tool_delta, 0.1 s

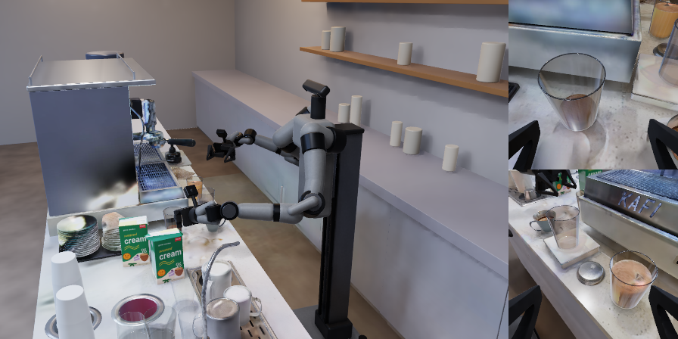R -177 704 2067, -37 28 -89, -92 0 38, 89. L -257 772 1607, -50 38 78, 84 -1 54, 89. Base. Camera 873, 0 34 94, 100 0 0

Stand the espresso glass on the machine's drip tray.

R500500500500500500501 L502494500501499501501 B500500500
